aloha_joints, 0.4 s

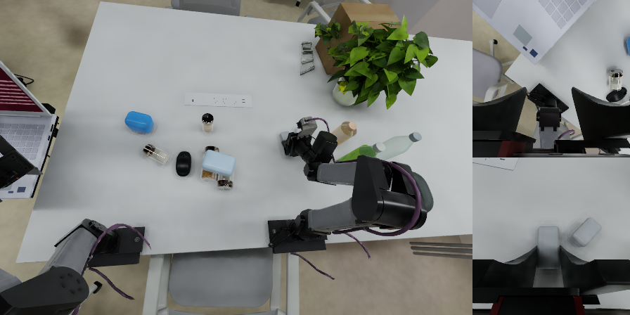R joints -12 93 20 41 -22 -13, 350 -329 19, 85 20 -49, 23 -97 0, 40. L joints 44 60 69 -74 0 -1, 135 441 213, 30 28 -91, 70 -71 1, 87. Camera 7 3 707, 36 -14 -92, -5 -99 14
[0.773, 1.043, 1.197, -1.298, 0.001, -0.009, 1.00, -0.209, 1.626, 0.358, 0.708, -0.377, -0.231, 0.46]

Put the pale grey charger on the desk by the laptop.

[0.386, 1.019, 1.303, -1.450, -0.034, -0.419, 0.75, -0.174, 1.412, 0.423, 0.370, -0.350, -0.227, 0.23]
